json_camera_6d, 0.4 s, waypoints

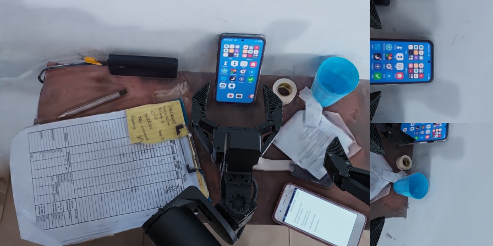R 277 12 658, -6 -58 81, 100 -8 2, 95. L 94 -85 766, 7 -89 45, 100 6 -3, 95. Camera 775, 0 -32 -95
{"right": {"position": [0.277, 0.012, 0.658], "rotation": [-0.050, -0.812, -0.581, 0.997, -0.077, 0.022], "gripper": 0.095}, "left": {"position": [0.094, -0.085, 0.766], "rotation": [-0.005, -0.450, -0.893, 0.998, 0.057, -0.035], "gripper": 0.095}}

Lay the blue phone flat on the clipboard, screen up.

{"right": {"position": [0.276, 0.012, 0.657], "rotation": [-0.045, -0.812, -0.582, 0.997, -0.073, 0.024], "gripper": 0.095}, "left": {"position": [0.097, -0.104, 0.773], "rotation": [-0.007, -0.440, -0.898, 0.998, 0.054, -0.034], "gripper": 0.055}}
